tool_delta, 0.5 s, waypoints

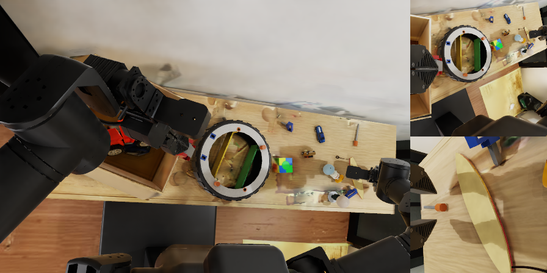R 1039 974 -101, 65 74 -17, 26 0 97, 40. L 120 600 28, 52 82 -24, -42 0 -91, 0. Camera 1019, 28 96 7, 96 -28 0

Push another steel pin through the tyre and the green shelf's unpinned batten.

R502501527499500500501 L500500500
